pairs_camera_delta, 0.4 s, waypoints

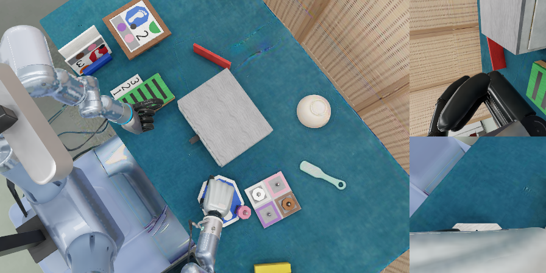R 4 176 1140, -54 -6 84, 34 -93 16, 41, tips -24 87 123, -41 119 147, -39 76 93, -50 75 74, -64 75 60. L -130 -99 1068, 69 -60 41, -30 27 91, 22, tips 10 95 118, 34 111 147, 30 71 85, 43 79 70, 57 75 56. Camera 1217, 0 -17 -99

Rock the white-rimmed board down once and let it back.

R: position x=-7 y=+7 z=+44 rotation rx=-0.2 ry=-0.2 rz=+0.2 grip=-2 index index_x=+0 index_y=+0 index_z=+0 middle middle_x=+0 middle_y=+0 middle_z=+0 | L: position x=+0 y=+0 z=+0 grip=+6 thumb thumb_x=+0 thumb_y=+0 thumb_z=+0 index index_x=+0 index_y=-1 index_z=+0
